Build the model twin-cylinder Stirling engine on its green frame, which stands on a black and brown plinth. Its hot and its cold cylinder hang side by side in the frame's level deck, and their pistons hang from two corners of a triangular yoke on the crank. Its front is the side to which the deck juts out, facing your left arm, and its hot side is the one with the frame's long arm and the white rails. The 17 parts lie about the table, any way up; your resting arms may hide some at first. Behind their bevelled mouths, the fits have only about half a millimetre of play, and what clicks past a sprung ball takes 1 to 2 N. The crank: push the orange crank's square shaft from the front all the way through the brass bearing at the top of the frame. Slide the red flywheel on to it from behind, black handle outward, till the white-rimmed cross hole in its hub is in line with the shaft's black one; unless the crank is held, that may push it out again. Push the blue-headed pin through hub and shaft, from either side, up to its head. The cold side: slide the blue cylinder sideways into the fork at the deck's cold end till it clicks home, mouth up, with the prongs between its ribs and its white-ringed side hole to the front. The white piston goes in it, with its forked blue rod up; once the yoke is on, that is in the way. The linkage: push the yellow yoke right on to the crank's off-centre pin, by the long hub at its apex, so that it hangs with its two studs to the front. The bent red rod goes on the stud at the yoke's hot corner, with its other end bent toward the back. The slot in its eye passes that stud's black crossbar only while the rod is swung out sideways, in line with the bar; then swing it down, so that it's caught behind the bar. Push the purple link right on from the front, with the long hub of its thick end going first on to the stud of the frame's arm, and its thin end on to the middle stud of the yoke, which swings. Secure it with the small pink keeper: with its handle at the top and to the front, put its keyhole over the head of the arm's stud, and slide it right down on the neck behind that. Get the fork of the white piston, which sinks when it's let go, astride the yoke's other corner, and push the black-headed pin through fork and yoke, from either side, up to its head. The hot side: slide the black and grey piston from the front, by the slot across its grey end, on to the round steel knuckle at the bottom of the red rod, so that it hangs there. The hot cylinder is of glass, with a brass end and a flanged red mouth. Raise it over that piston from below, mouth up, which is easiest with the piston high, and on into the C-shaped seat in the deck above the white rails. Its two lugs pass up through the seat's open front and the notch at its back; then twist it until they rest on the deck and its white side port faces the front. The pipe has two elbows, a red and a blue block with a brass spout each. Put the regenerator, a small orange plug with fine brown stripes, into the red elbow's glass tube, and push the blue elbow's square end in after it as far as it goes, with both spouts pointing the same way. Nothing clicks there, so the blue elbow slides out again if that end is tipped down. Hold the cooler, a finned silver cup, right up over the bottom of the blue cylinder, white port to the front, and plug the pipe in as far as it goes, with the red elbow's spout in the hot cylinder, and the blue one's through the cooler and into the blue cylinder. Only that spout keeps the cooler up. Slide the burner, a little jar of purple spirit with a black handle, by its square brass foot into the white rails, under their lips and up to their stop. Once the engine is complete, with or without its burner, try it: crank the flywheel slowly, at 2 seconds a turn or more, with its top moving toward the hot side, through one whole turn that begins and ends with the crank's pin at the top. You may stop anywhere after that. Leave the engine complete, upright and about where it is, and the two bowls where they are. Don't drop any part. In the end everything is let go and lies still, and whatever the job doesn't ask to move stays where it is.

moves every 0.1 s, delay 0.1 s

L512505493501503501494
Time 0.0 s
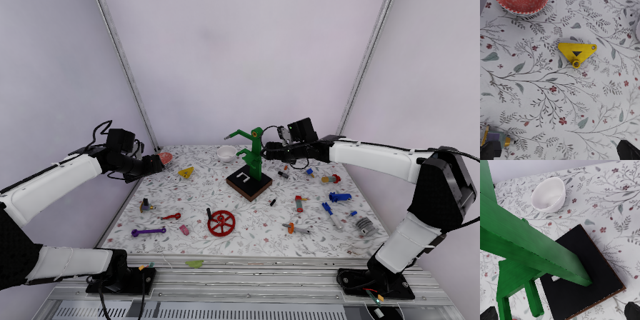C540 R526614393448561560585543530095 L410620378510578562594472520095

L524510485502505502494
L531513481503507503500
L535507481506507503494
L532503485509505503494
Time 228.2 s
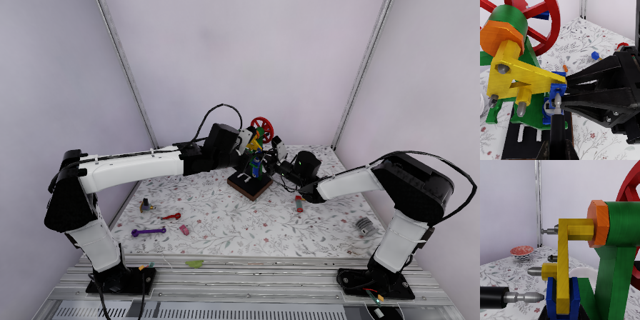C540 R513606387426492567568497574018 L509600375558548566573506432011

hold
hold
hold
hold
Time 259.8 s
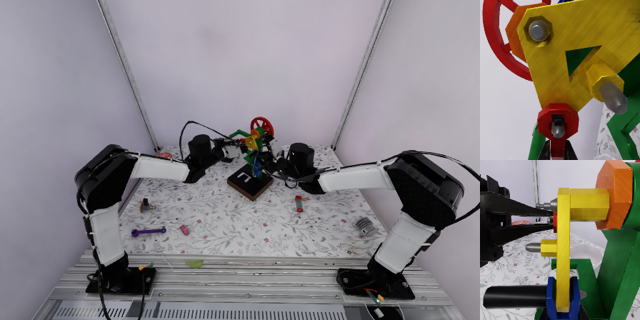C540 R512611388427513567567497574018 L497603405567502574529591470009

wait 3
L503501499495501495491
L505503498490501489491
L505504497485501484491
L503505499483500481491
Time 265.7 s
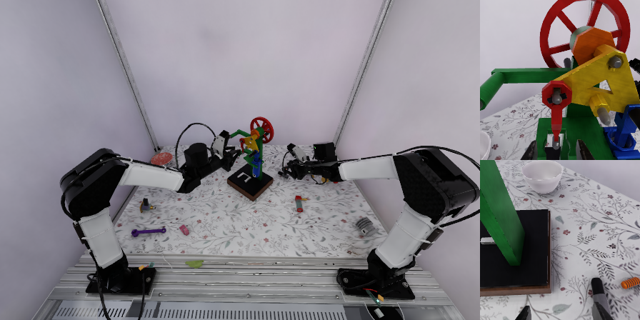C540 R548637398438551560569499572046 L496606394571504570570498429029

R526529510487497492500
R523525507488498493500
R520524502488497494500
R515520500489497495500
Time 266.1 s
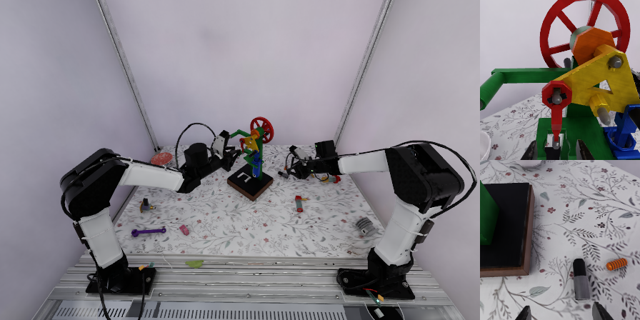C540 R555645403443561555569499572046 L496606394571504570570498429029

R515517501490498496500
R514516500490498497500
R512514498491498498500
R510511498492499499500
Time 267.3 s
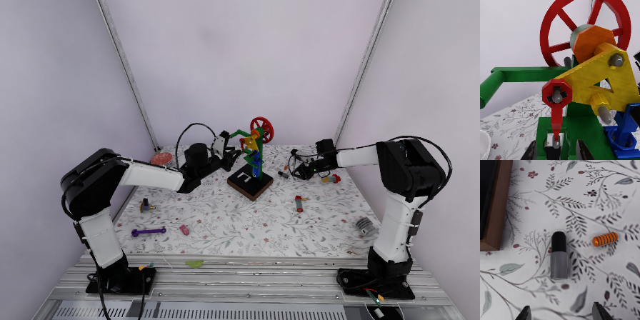C540 R563654406448571547568500574046 L496607394571504570570498429029

R503501495495500501500
R503501495495500501500
R502501496496500501500
R500501497497499502500
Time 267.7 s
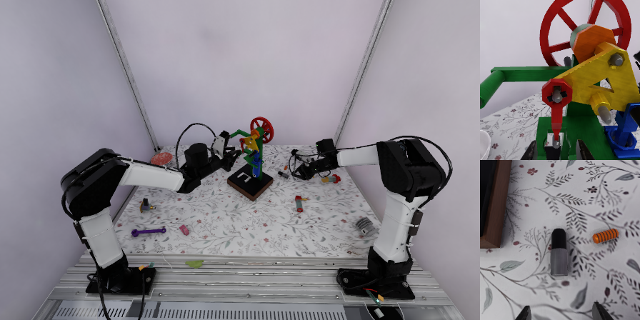C540 R564654406448572546568502573046 L496607394571504570570498429029

R499500498
R498500499
hold
hold
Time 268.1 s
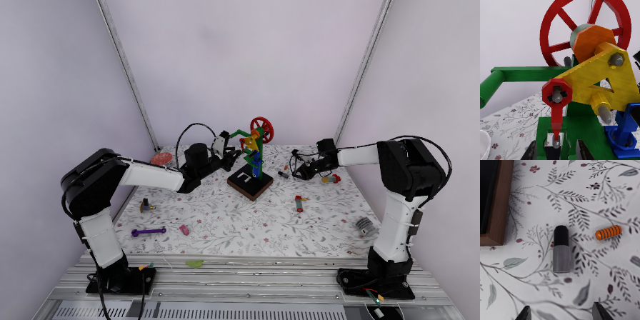C540 R564654405447573544567505574046 L496607394571504570570498429029

hold
hold
R492509509494500495500
R486515515489500492500
R484517516488500491500
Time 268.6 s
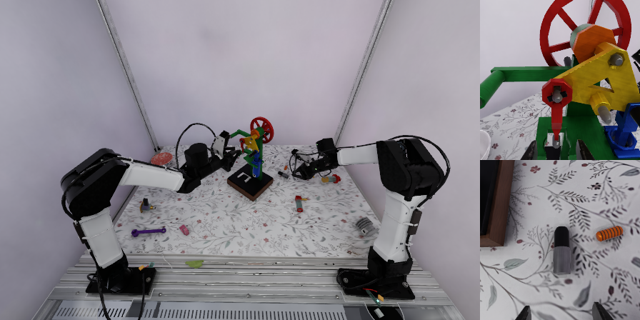C540 R563654407447574542567506574046 L496607394571504570570498429029

R485523505487500489500
R489525496487501489500
R493523498488501489500
R495520498490502490500
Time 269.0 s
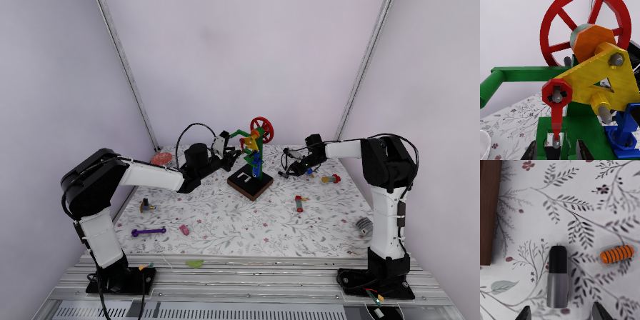C540 R558659412451580534566508575046 L496607394571504570570498429029

R497517498493502492500
R499515496495502494500
R499513497497502496500
R498513499498502496500
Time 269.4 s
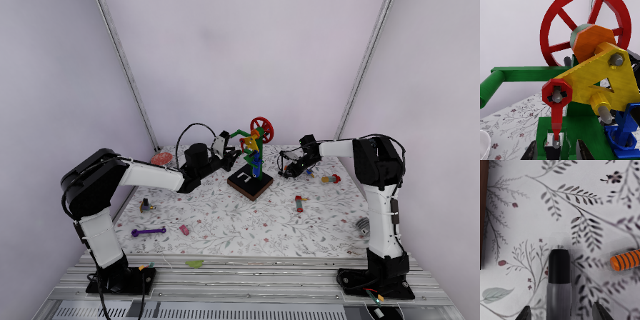C540 R556663412455585529566509575046 L496607394571504570570498429029

R496511501499502497500
R495510502499502497500
R496507502500503497500
R498503503501503498500
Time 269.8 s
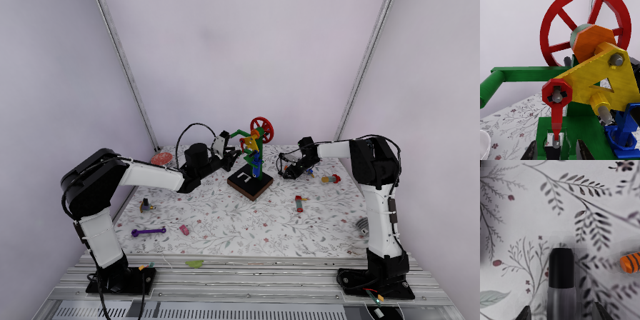C540 R556666412456586527565510575046 L496607394571504570570498429029

R499501502501503498500
R499501503501502498500
R499501502501502498500
R499501502501502498500
R499501502501502498500
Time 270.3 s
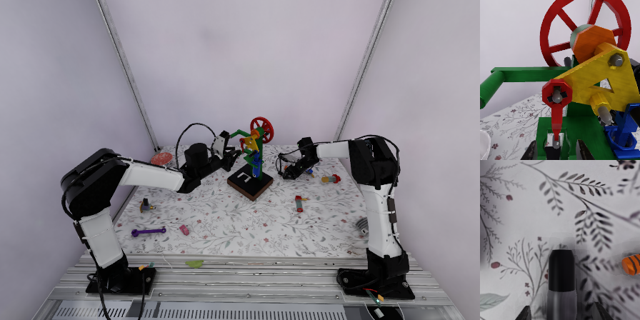C540 R555667412457586527566510574046 L496607394571504570570498429029

R499500502
hold
hold
hold
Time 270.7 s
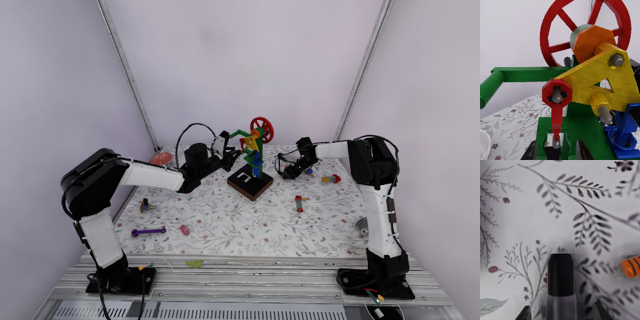C540 R555667412458586528567508573046 L496607394571504570570498429029

hold
hold
R500500500500500500460
R500500499500500500460
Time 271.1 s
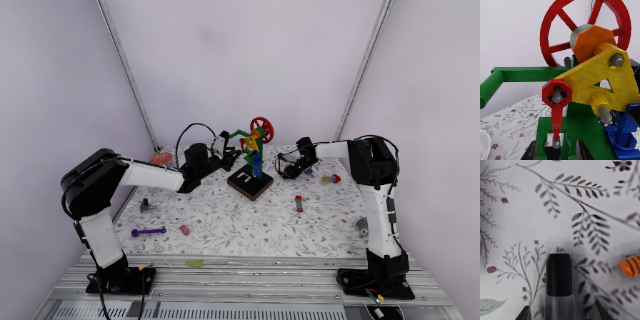C540 R555667413459586529568508573038 L496607394571504570570498429029

R500500500500500500470
R500500499500500500479
R500500499500500500479
R500500499500500500479
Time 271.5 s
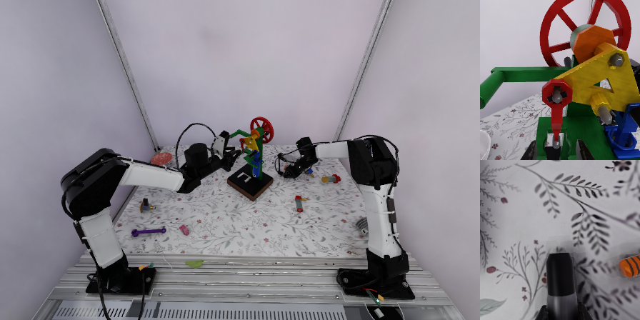C540 R555667413459586529568508573021 L496607394571504570570498429029

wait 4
R500492500 L500504487497507501506
R500483500 L501508475493515501506
R502477496502495496490 L501512463490521502509
R505470492504490492490 L501510455489526502505
R505464487508484488490 L502505450489528501509
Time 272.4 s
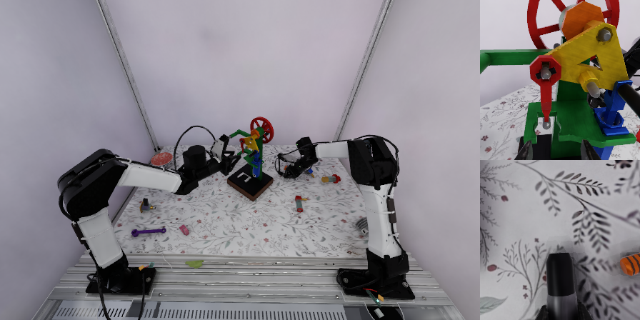C540 R556667412460587528567508574021 L496611390577509563563495423038

R505459484510480486490 L503506448488529501506
R502457481512478485490 L503511446486530502509
R501462476511477484490 L503514445486530503505
R500469470509477483490 L502514445485531503509
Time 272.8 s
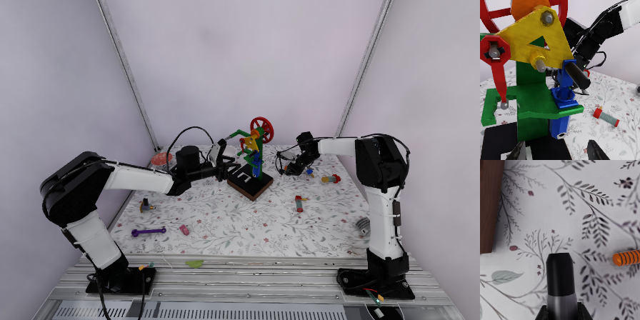C540 R556658409465589530555493583021 L496612379590514541543488411048

R500475465507477482490 L501514444485531503506
R498476464507477481490 L500514444485531503509
R497475463508477481490 L499514442485530503505
R495473463508477481490 L498513441485531504508
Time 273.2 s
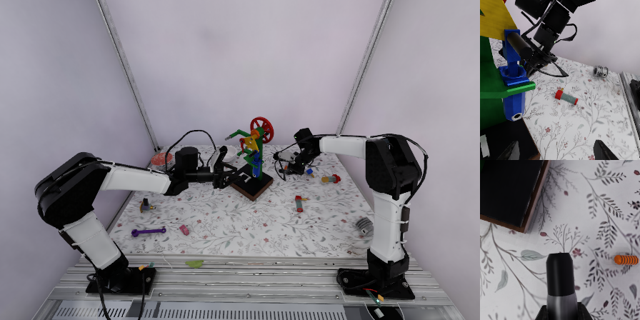C540 R554651401471590532534479592021 L497616367597519515519478404059

R494473462508478481490 L497513440485531504506
R493473463508479481490 L497508452489524503500
R493475462508479481490 L497503466493517501500
R492476461507479481490 L498500477496511501500
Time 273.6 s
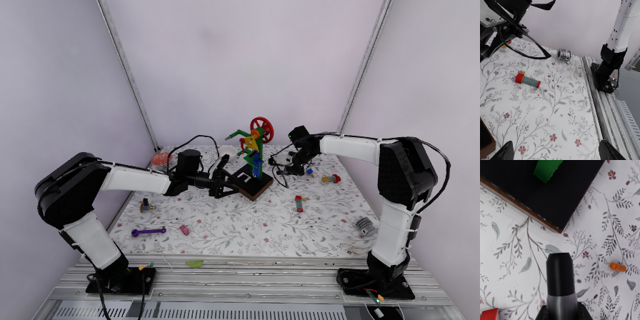C540 R550642392477591536510466593021 L497620355597521491499467406065

R492476461507479480490 L499499482498508500500
R490477461507480480490 L499499485498506501500
R490478462507480480490 L499498486498505501500
R490477463508480480490 L499498489499504501500
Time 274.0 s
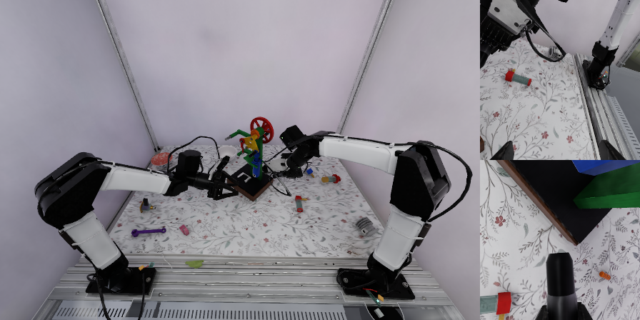C540 R543636381482590539484458589021 L497620353597521487495465407065

R490476465509481480490 L499497492
R489474468510481480490 L499497495
R488472470510481481490 L500498497
R487470474511481482490
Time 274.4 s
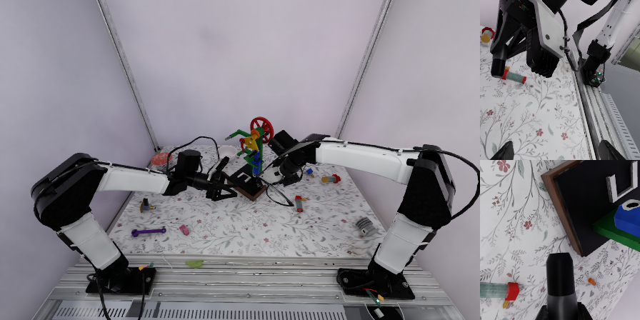C540 R536632370488590543459457580021 L496620351596522484493464407065

R487469476512481482490
R487470477512481482490
R487472478512481482490
R487475481512481481490
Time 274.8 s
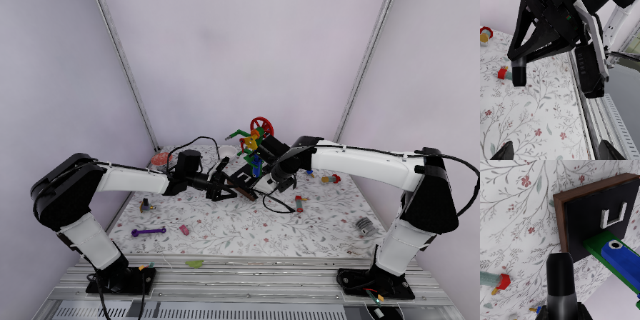C540 R528626362490587549437456565021 L496620351596522483492464407065

R487480483511482480490
R487486486511482479490
R488491489511482479490
R496495494509487482490
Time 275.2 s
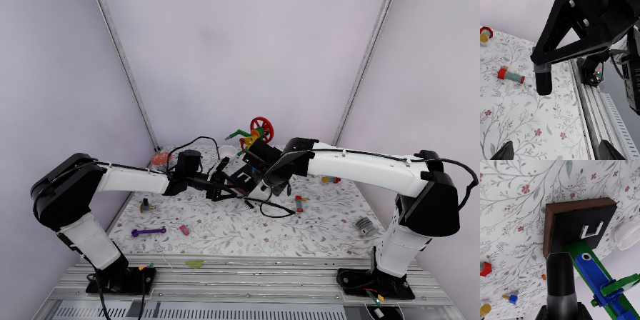C540 R521620355490582556421459546021 L496620351596522483492464407065

R497495497508488483490
R497493500508489485490
R495494500508489486490
R499495501507491487490
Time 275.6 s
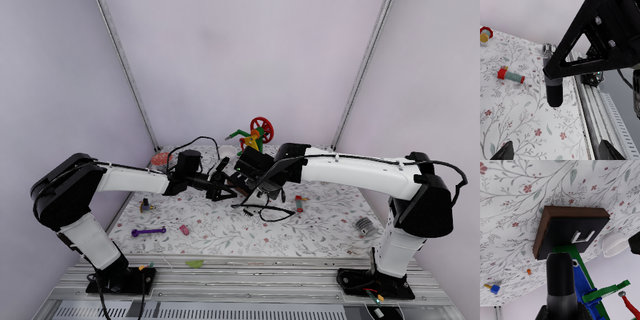C540 R517619353491580560412466533021 L496620351596522483492464407065

R498496500507491488490
R497495502507492489490
R496495503507492489490
R495496503507491489490
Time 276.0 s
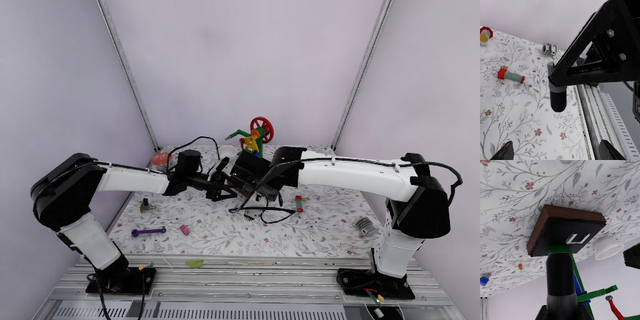C540 R515619352492578562407472523021 L496620351596522483492464407065

R495495503507492490490
R497495504506494492490
R499494505506497495490
R500493506505498496490
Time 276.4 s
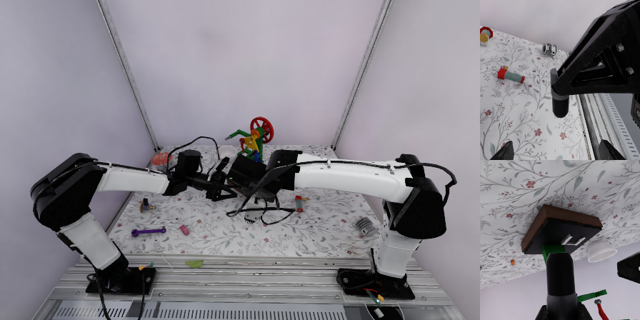C540 R514620351492577563404477516021 L496620351596522483492464407065

R501493506505499497490
R502494505504499497490
R502494505504500497490
R502495504503500498490
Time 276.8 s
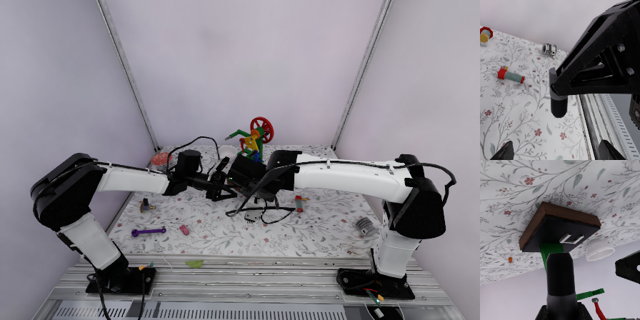C540 R514619352492576565404478514021 L496620351596522483492464407065

R501496503
R501498501
hold
hold
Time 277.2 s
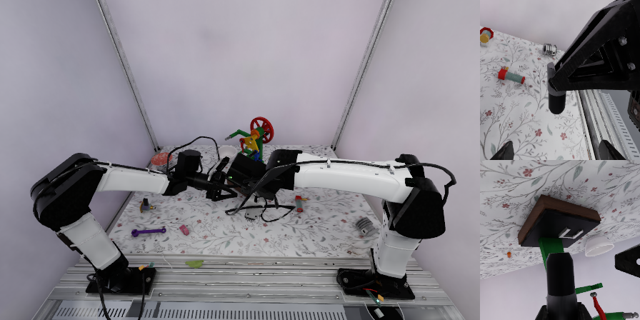C540 R514618353493574567403478514021 L496620351596522484492464407065

R501502499
R502502499
R502502499
R502502499
R501502499
R501502499
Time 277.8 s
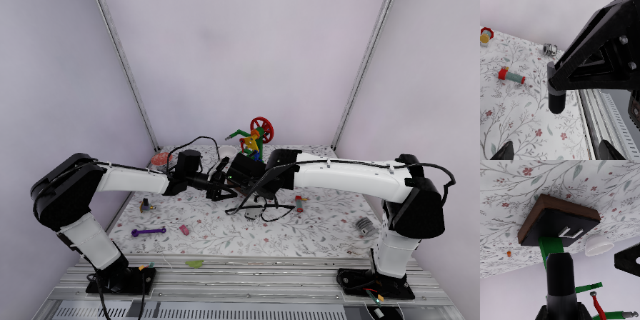C540 R514618353493574567403479514021 L496620351596522484492464407065

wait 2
L512504499499503498500
L521506498499505496500
L528509498499507495500
L524508499499506496500
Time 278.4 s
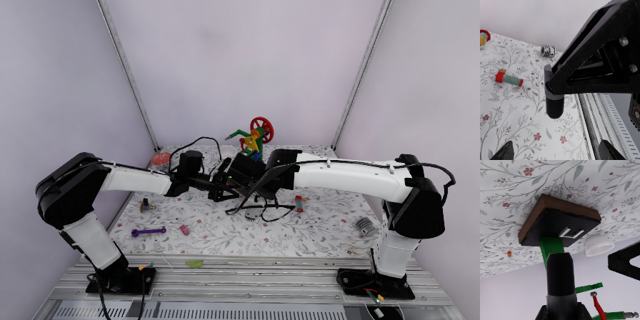C540 R514618353493574567403479514021 L499621350596520482490465407065

L520501500500505496500
L517496499501504496500
L517497499501503497500
L514501499499503498500
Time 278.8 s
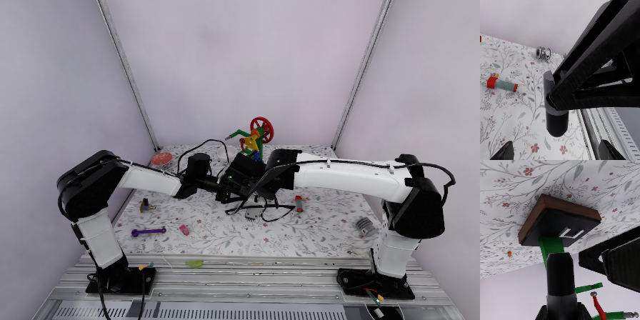C540 R514618353493574567403479514021 L505622350596518478485465407065

L512503500
L511503501
L512503501
L513503501
